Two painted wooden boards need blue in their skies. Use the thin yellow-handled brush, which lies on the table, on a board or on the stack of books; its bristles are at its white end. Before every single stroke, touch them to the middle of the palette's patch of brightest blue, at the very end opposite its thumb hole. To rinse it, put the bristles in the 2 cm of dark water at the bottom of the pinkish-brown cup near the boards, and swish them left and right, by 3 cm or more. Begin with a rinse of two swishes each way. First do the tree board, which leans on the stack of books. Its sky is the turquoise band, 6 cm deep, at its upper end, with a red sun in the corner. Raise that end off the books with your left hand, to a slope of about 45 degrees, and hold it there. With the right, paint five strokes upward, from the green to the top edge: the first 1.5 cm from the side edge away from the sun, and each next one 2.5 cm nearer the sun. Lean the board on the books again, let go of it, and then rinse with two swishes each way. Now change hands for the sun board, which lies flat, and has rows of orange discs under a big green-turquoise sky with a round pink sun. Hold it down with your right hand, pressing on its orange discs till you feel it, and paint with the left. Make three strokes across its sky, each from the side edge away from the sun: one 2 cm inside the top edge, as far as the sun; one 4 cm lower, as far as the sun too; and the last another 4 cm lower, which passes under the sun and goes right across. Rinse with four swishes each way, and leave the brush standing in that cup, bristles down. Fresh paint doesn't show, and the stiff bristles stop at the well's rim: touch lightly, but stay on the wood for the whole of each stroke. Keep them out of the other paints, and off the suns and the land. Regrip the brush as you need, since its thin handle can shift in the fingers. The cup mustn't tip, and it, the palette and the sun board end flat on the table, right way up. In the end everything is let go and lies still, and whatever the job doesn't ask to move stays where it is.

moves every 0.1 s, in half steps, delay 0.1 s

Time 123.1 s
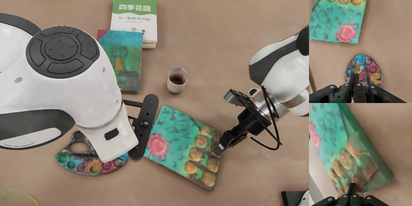C564 R561677293445571455568569525000e616521285 L489644292506600503476504403004e391513258

R497514505 L512542495
R497514505 L510536498
R497514505 L506530501
R497514505 L500518504
R497514505 L490514506
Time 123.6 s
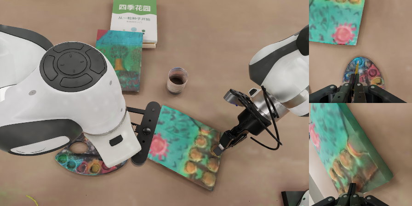C564 R561677293445571455568569525000e616521285 L490649292506600503475504403004e395514259

R497514505 L490514506
R497514505 L490514506
R497514505 L491514504
R497514505 L490514502
R497514505 L500492509
